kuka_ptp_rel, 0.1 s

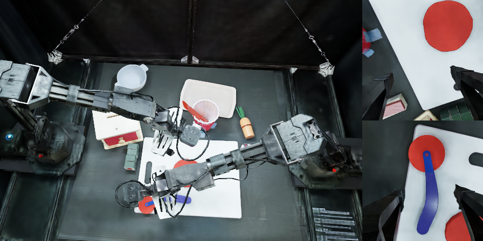R joints 17 37 -22 -1 60 5, -168 77 77, -6 24 -97, 97 23 -1, 60. L joints 0 6 13 0 51 20, 7 29 142, 0 -32 -95, -94 34 -11, 69. Camera -310 3 958, 43 2 -90, 5 -100 1

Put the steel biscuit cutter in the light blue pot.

R: GRIP(60.1)
L: PTP_REL {A1 0.10, A2 2.13, A3 -2.48, A4 0.04, A5 -0.45, A6 -1.24}
